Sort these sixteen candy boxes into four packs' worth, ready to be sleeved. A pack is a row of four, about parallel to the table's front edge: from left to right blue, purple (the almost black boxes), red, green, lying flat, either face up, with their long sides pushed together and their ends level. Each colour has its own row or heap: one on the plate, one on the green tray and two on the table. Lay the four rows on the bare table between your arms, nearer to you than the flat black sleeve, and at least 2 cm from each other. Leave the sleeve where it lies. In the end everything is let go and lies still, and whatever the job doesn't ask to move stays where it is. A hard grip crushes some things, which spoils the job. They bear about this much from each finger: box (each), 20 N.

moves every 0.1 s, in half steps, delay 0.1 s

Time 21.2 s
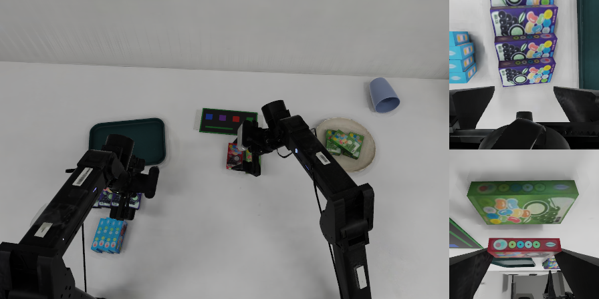C562 R508712360431572502496499400081 L440711328505599511509489599087

R489496504
R489496504
R489498504
R490498502
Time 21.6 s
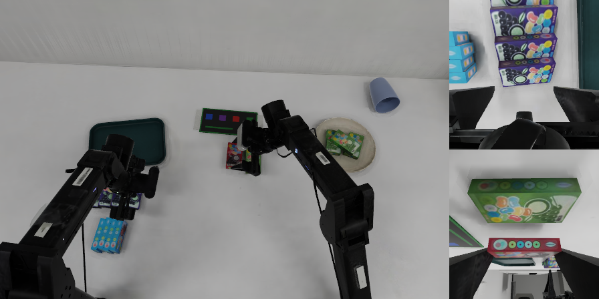C562 R507712360430572503496500400081 L440711328505599511509489599087

R494500501
hold
hold
hold
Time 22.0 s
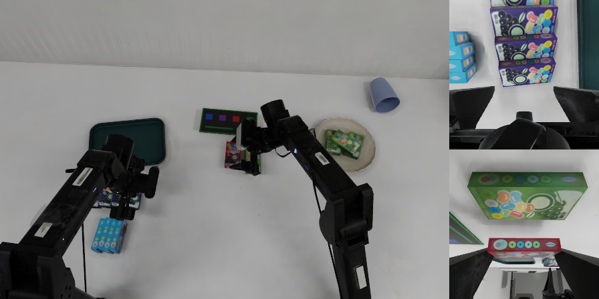C562 R506711360429571503497501400081 L440711328505599511509489599087

R500514500 L493512505
R500526500 L487526507499502502500
R503530500 L487522516
R506526502 L494510523
R513516503 L498502522500498500500
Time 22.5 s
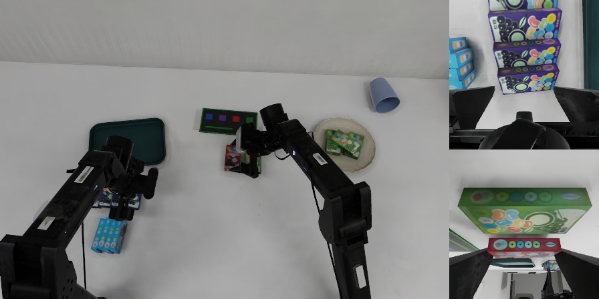C562 R506716360430571502497500400081 L438715329505600508510492599087

R522512502 L495504516497496500500
R529506503 L494508508493494499500
R529498503 L493510502487492500500
R525498504 L494506501487492500500
